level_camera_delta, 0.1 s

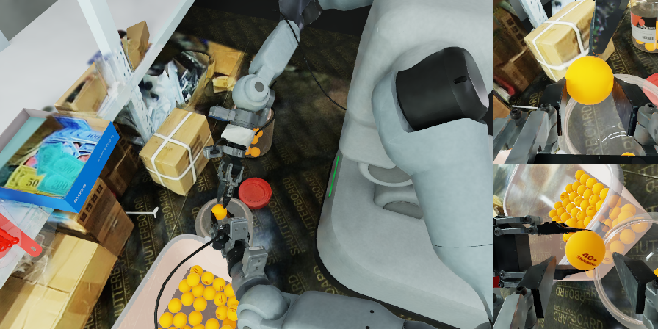R -66 711 377, -26 61 -75, -37 65 66, 53. L -72 731 352, -35 34 87, 92 29 26, 37. Camera 1023, 0 82 57, 100 0 0

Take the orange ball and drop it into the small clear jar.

R496513489500500500501 L500500500500500500495
